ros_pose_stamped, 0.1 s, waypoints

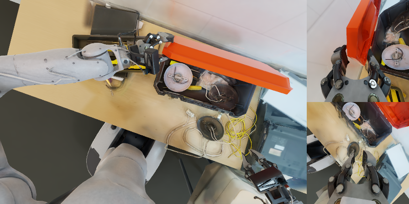R 349 -290 302, 39 55 -74, 88 -45 14, 21. L 522 122 267, 71 -69 -15, -61 -49 -62, 54. Camera 373 93 770, -9 -4 -100, 53 -85 -1
right_pose: {position: {x: 0.3491, y: -0.2903, z: 0.3015}, orientation: {x: -0.781, y: -0.508, z: -0.338, w: 0.133}}
right_gripper: {position: 0.0213}
left_pose: {position: {x: 0.5221, y: 0.1221, z: 0.2668}, orientation: {x: 0.568, y: -0.502, z: 0.651, w: 0.034}}
left_gripper: {position: 0.0539}

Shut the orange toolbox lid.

right_pose: {position: {x: 0.3486, y: -0.2903, z: 0.3008}, orientation: {x: -0.781, y: -0.508, z: -0.338, w: 0.134}}
right_gripper: {position: 0.0210}
left_pose: {position: {x: 0.4892, y: 0.1148, z: 0.2579}, orientation: {x: 0.522, y: -0.564, z: 0.639, w: -0.027}}
left_gripper: {position: 0.0543}
